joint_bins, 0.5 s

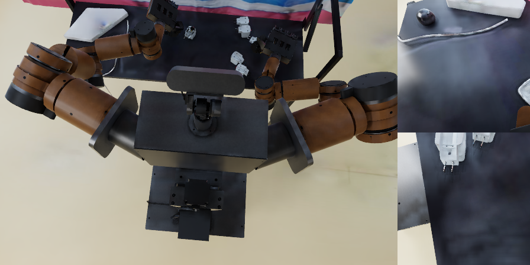R joints 128 -84 10 78 -34 -110 -64, 478 -260 70, 6 33 -94, -54 80 25, 5, tips -95 -84 139, -80 -90 135, -52 -99 131, -37 -90 43, -19 -109 36. L joints -112 -85 142 -92 -124 -75 133, 581 240 58, -2 36 -93, 89 44 15, 77, tips -95 68 154, -120 146 153, -97 167 152, -36 90 44, -19 109 34. Camera -296 -2 1281, 27 1 -96, 8 -100 1

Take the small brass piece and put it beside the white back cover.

128 123 149 132 141 141 148 8 128 128 128 128 128 128 128 128 128 128 128 128 128 128 128 139 132 140 122 153 140 111 116 128 129 127 132 123 128 132 123 128 128 128 128 128 128 128
